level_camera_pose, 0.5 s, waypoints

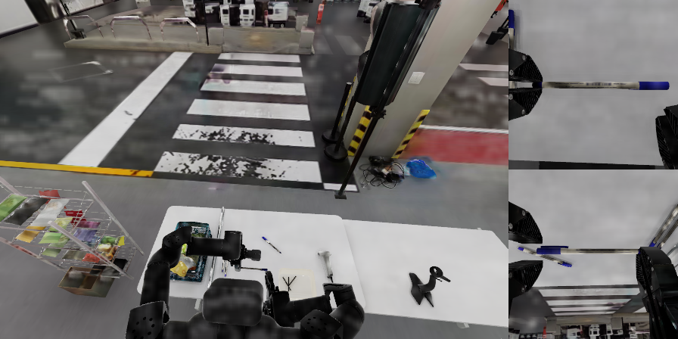R 81 1254 403, -13 48 87, 4 -87 49, 20. L -82 1267 453, 3 100 0, -6 0 -100, 6. Camera 1377, 0 72 70, 100 -1 0
R520814351487548587504413549020 L479817363503600500494500400006

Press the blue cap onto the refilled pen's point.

R524809340487549586504413550020 L476818361503600500520499402000
